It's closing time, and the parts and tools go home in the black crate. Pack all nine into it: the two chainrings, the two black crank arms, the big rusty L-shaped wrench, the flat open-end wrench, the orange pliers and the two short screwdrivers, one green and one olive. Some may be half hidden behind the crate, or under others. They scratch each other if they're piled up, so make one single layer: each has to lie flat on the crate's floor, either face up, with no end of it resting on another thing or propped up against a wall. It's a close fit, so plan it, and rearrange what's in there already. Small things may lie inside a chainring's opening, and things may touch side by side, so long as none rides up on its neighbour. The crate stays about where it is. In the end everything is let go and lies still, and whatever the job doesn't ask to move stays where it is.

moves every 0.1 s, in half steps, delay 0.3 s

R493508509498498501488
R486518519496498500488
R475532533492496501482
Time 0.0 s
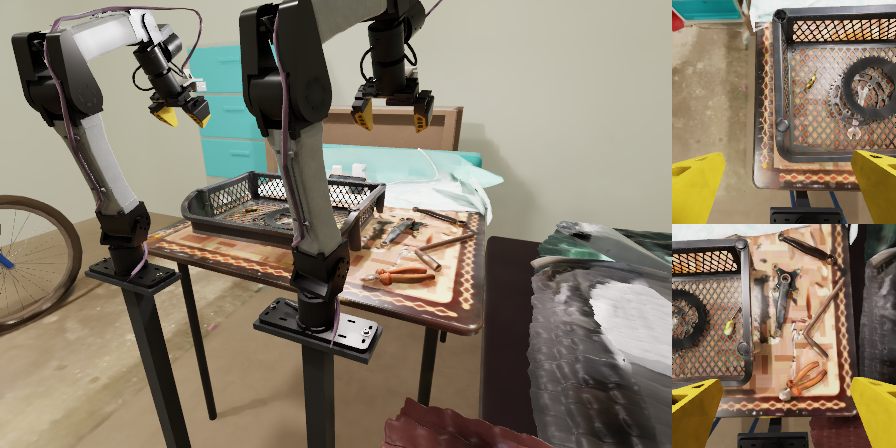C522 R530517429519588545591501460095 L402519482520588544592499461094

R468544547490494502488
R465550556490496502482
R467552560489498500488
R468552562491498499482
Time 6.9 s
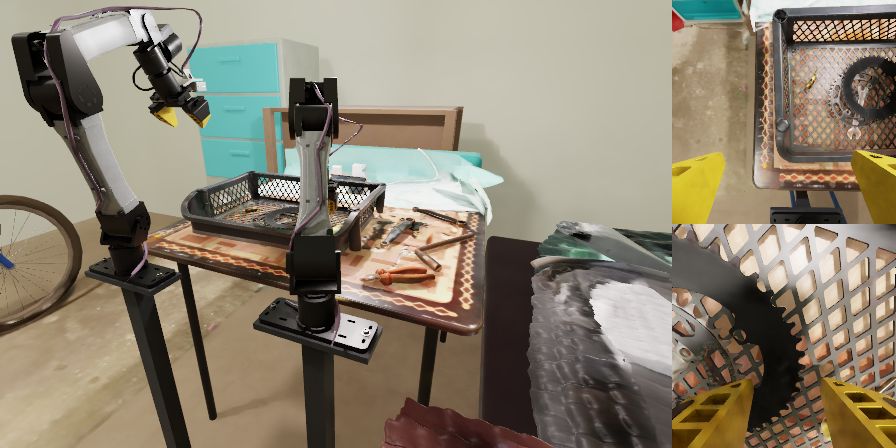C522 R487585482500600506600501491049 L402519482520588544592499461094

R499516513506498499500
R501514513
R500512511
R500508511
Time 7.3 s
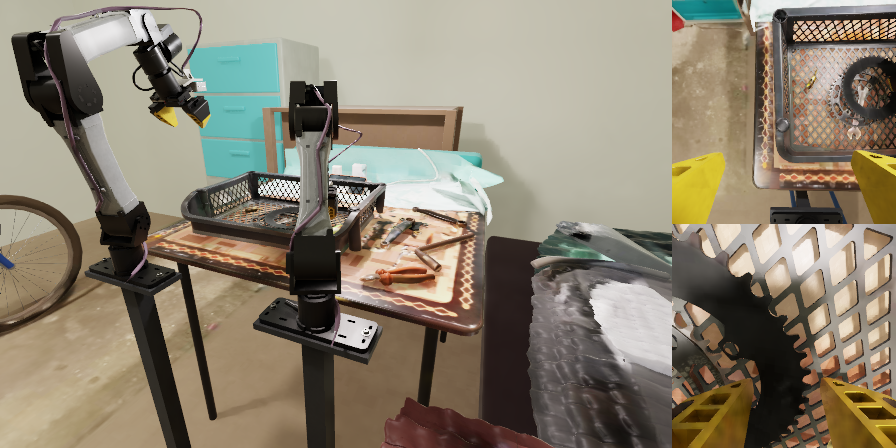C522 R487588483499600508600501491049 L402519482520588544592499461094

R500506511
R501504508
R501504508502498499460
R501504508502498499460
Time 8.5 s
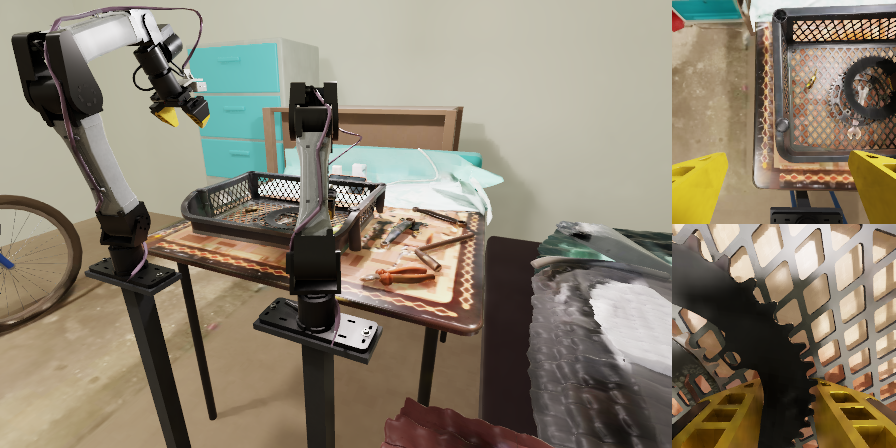C522 R487589483499600507600501491033 L404520481520588543591499460085

R521388489508502499490 L540538498490496507489
R540382483510504498490 L545540498490496507489
R544388485513506499490 L539536499492496506495
R557390486514506498490 L544542496490496507490
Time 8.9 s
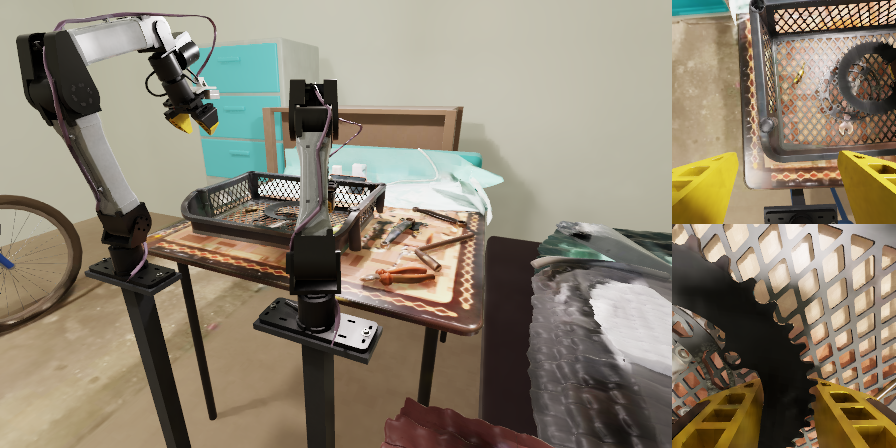C522 R487582482499600504600501491033 L412525479519590538590500456069

R565394485514508498490 L550546496488496507490
R571396482514506496490 L562554493486498508494
R571392482514506496490 L564558492484498509500
R574394479514506496490 L564556492484496509500
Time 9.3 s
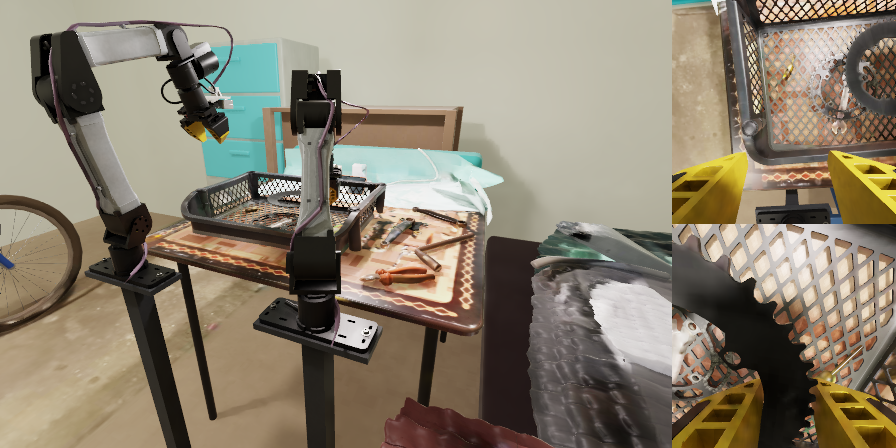C522 R494571478500600504599501487033 L422532478517593532588500453054

R575400476514506496490 L562554493487496510500
R581418470514506496490 L563554490487496510500
R584430468514506496490 L563552490487496510500
R586442467514506496490 L564550492486498508500
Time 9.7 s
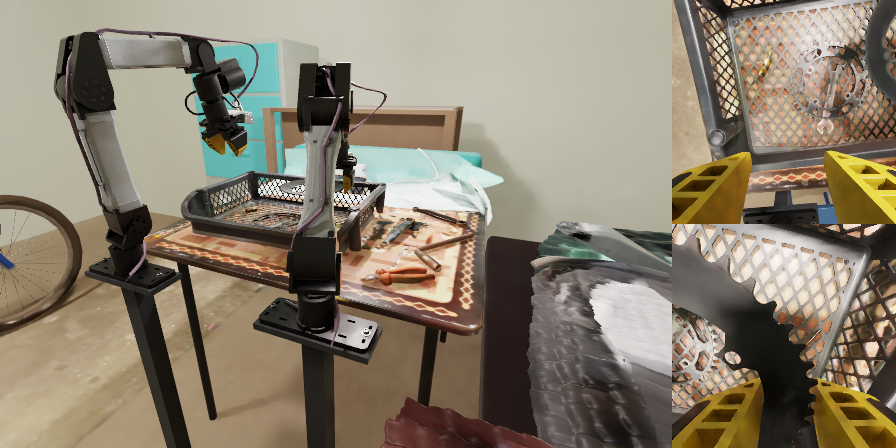C522 R505562475500600506598501481033 L434541476513596523587500451054

R585454465511506495490 L565548494488498507500
R583464464511506495490 L567542495489498505500
R582466467511506495490 L569540492489500505500
R584462468513506494490 L570542491487500506500
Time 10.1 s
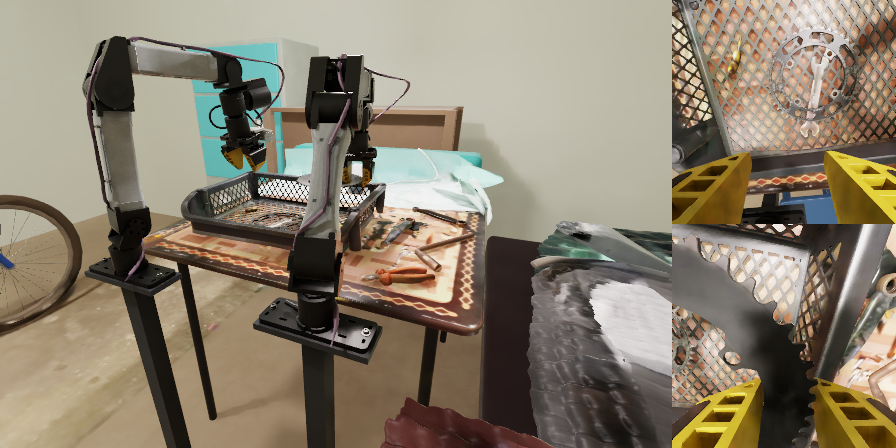C522 R517558470501600506597500476033 L443550474508598515586501449054

R587460474515506494490 L571544489485500506500
R584466472517506493490 L570546485483500505500
R580474474517506493490 L571546482483500505500
R554472483515502494490 L564546481483500505500
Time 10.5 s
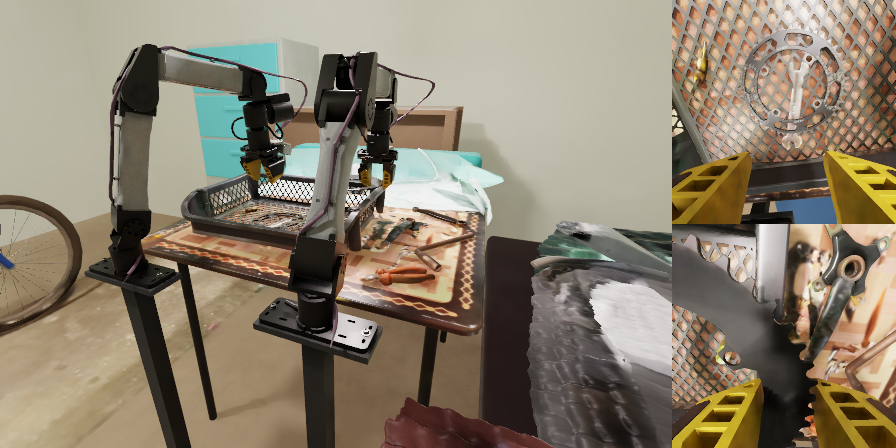C522 R532559464502600505595500469033 L456559474505599510584501446054

R530466498515498495490 L555542481483500507500
R511462506515496495490 L540534481483500507500
R506462508515496495490 L523532483485500506500
R505462507515496495490 L511528484488498507500
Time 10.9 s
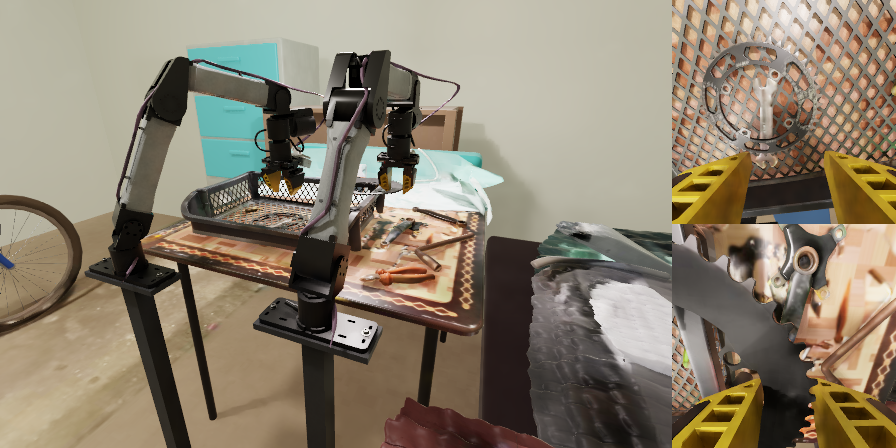C522 R540561460502600505594500465033 L467566473504600504583499445054

R505462507515496494490 L504526485490498507500
R504462505513498494490 L507524486492498506500
R504462505513498494490 L507520486493500505500
R504462505513498494490 L504520489493498503500
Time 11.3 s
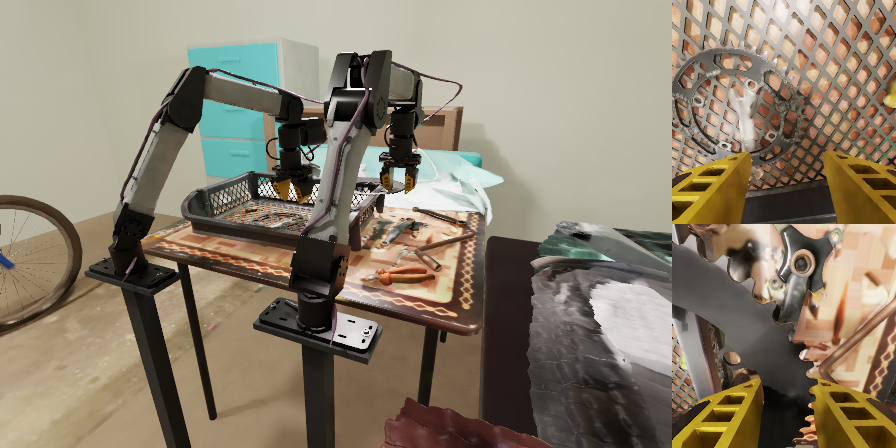C522 R540561460502600506594500466033 L471571472502600500583498444054

R506462504513498494490 L502522490493498503500
R504462505513498494490 L501524491493498505500
R504460505513498494490 L496530491493498505500
R506462504513498494490 L493528488494498507500
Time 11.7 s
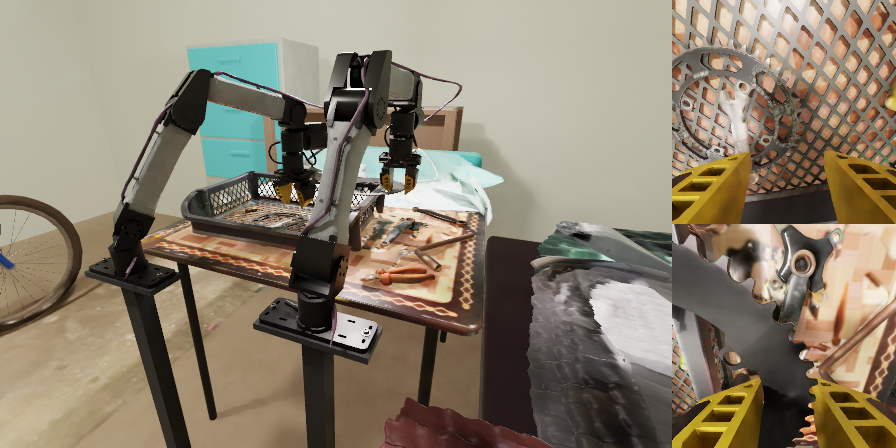C522 R540561460502600506594500466033 L472572472503600500583498444054

R504462505513498494490 L490522487492498508500
R504462505513498494490 L493516488492498508500
R504462505513498494490 L493514488494498507500
R504462505513498494490 L493514488494498507500
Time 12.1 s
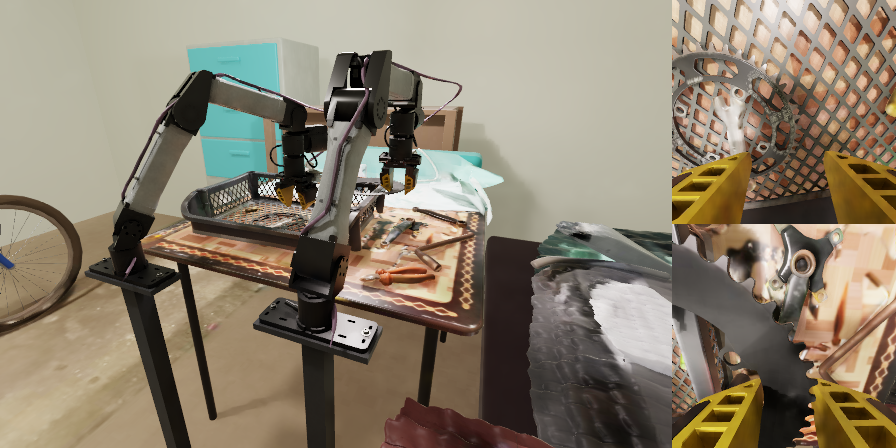C522 R540561460502600506594500466033 L472574472503600500583497444054

R504462505513498494490 L493512488494500507500
R504464505513498494490 L490512487494500507500
R504474505509498496490 L490512487492500508500
R503488503 L490512487492500508500
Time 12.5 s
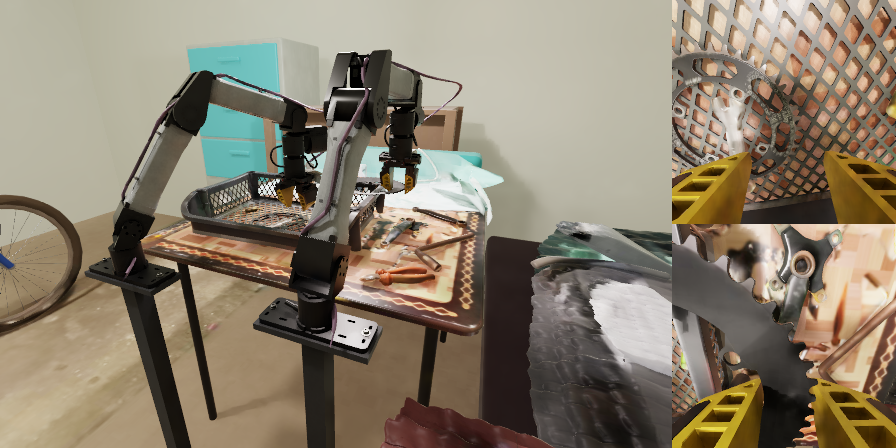C522 R540559460503600508594500467033 L473575472503600500583497445054

R503498503 L490512487492500508500
R503500503 L490512487492500508500
R502500504 L490512487492500508500
R502500504 L490510487494500507500
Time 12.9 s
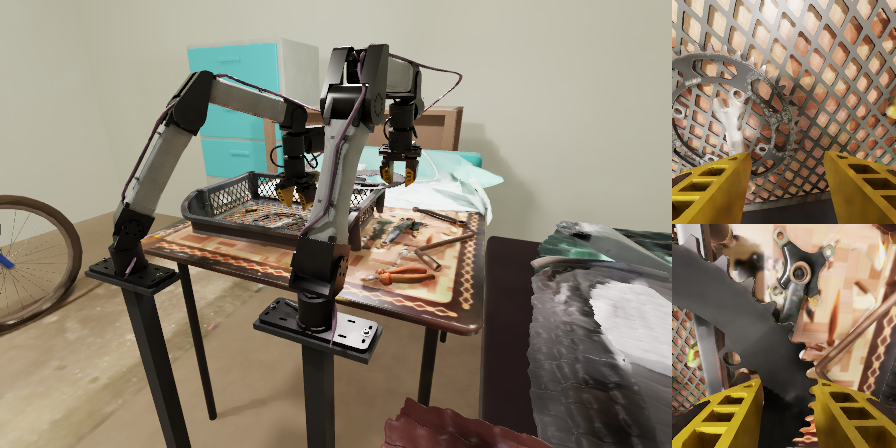C522 R540556460505599511595499468033 L473575472503600500583497445054

R502500504 L492504491495500504500
R503500503 L495500493
R503500503 L495500493
R502500504 L496500495
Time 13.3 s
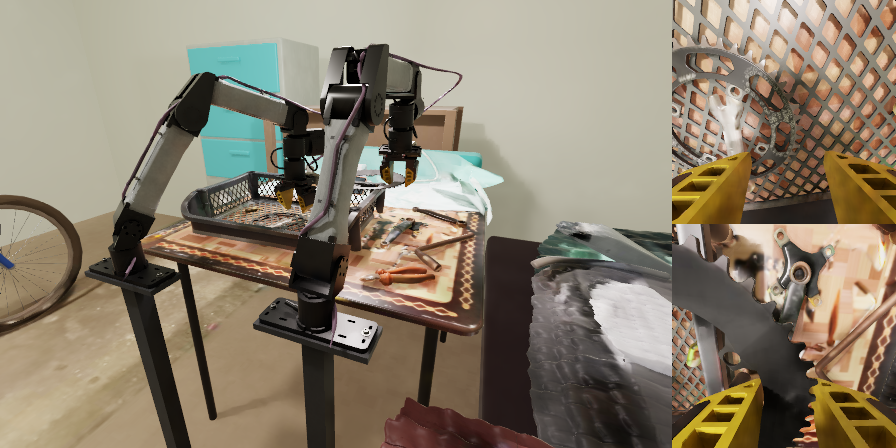C522 R540556460505599511595499468033 L472576471501600498583498444054

R502500504 L494500496
R502500504 L494500496
R502500504 L494500496
R502500504 L494500496
R502500504 L494500496
R502500504 L494500496
R502500504 L496500495
L497498497
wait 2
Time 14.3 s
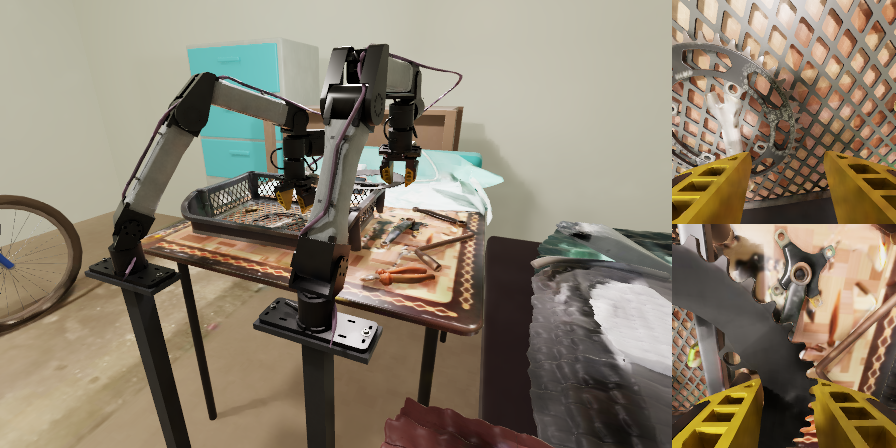C522 R540556461504599512595500468033 L472576471500600497583498444054

hold
hold
hold
hold
hold
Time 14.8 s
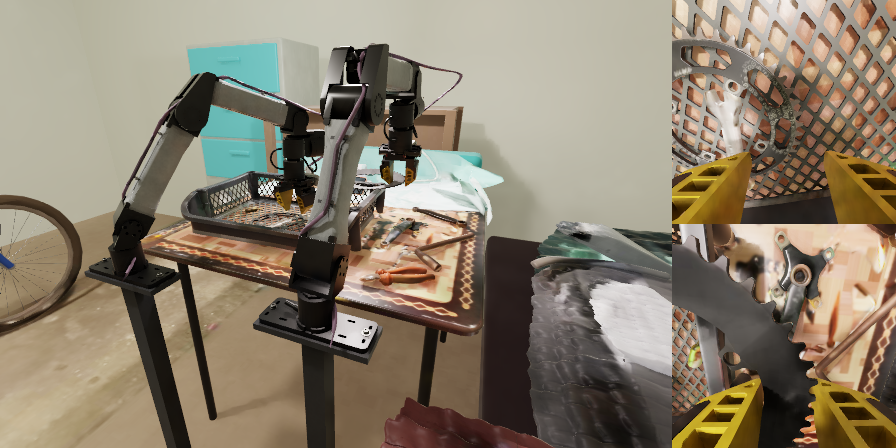C522 R540555461505599512595499468033 L472576471500600497583498444054

L499516498
L498536496500504500500
L499548498
L511546504504504494500
L517540508506504493500
L517538510506504493500
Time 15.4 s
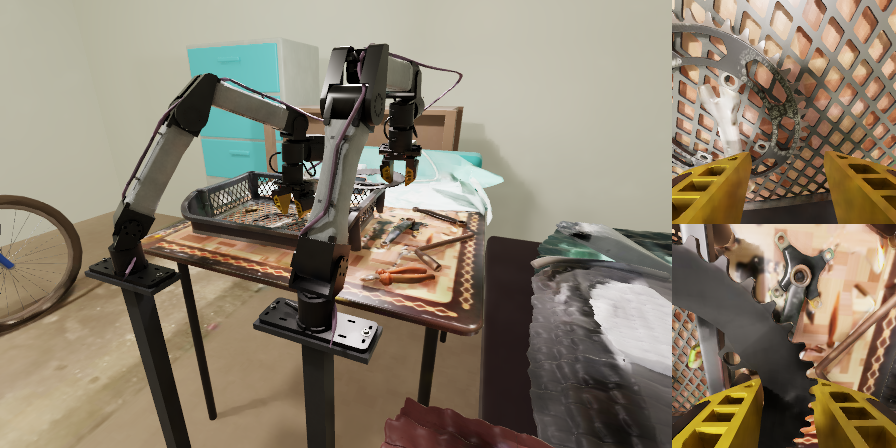C522 R540555461505599512595499468033 L469582469497600495583499444054

L518532512504504494500
L515530509503502497500
L512528508
L509528505
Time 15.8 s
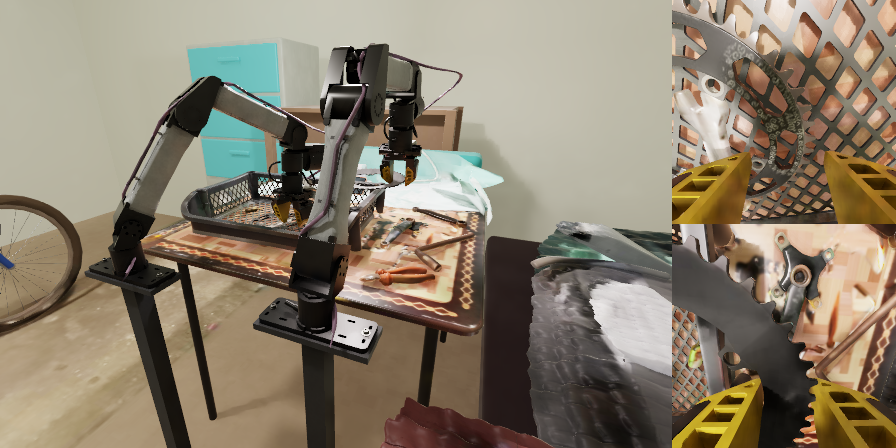C522 R540555461505599512595499468033 L470586469499600496583499444054

L506526504
L506524504
L503520503
L503518503
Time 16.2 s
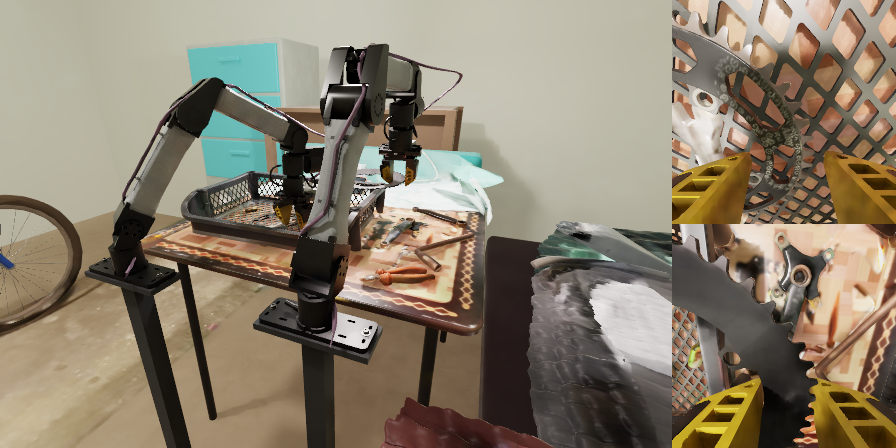C522 R540555461505599512595500468033 L471588469500600497583498444054

L503516503
L503516503
L503516503500502500460
L503516503500502500460
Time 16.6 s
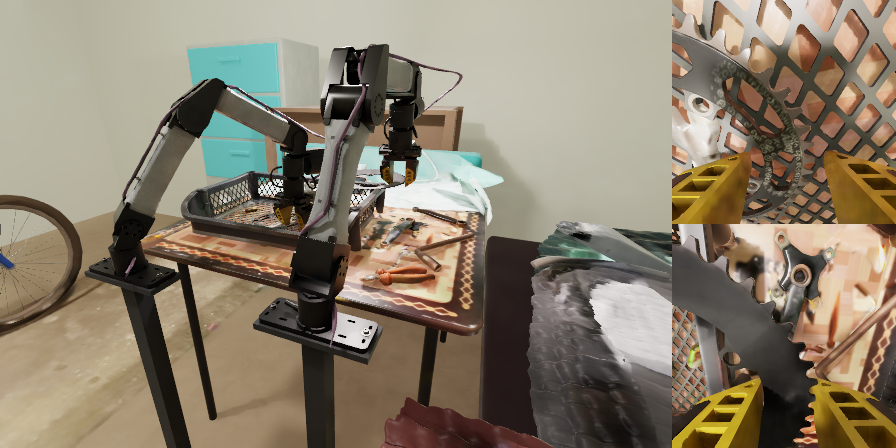C522 R540556461505599512595500468033 L471588470500600497583498444054

L503516503500502500466
L503516503500502500466
L503514503500502500466
L503494503
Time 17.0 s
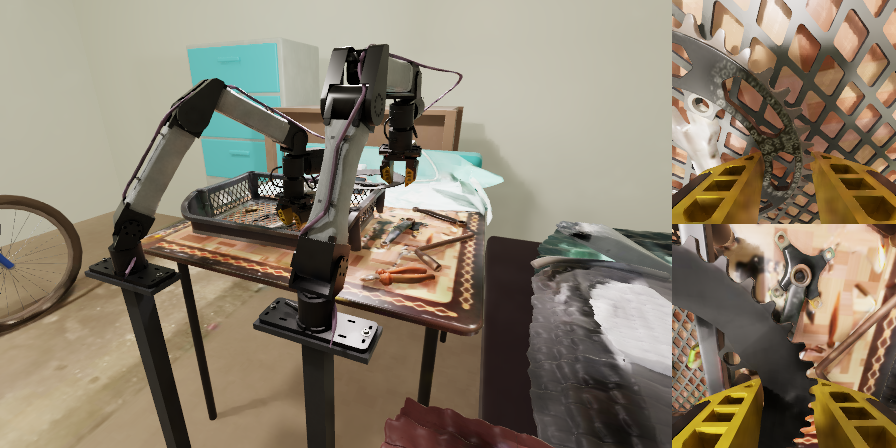C522 R540556461505599512595500468033 L471588470500600497583498444034

L503470503
L499434509
L496400515502500499490
L484408538504496498490
L465428550504492500490
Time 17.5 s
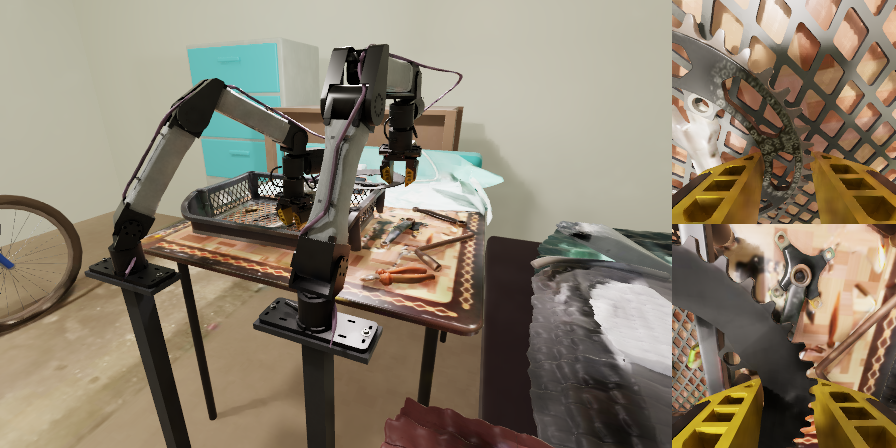C522 R540556461505599512595500468033 L471587469500600495583498444034

L447450564503486501490
L444458572504484500490
L452460575507486497490
L459464577509488496490
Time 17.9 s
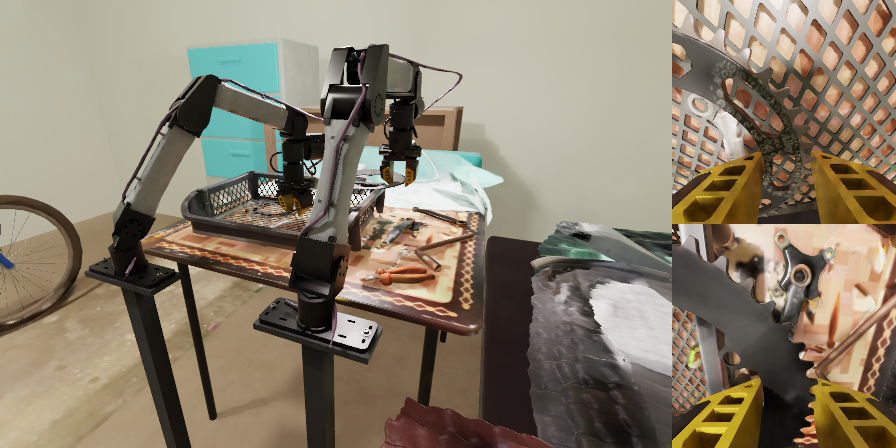C522 R540556461505599512595500468033 L467578477500600495586497449034

L462470573510490498490
L466474567508492499490
L470484557507494501490
L474498542505496502490
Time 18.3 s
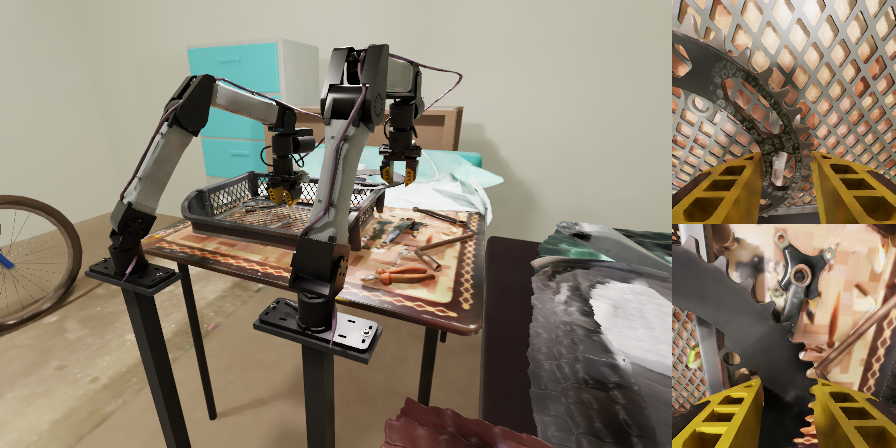C522 R540556461505599512595500468033 L461576486503600497589496455034

L479504533
L482504529
L484506529505498502490
L487506525505498502490
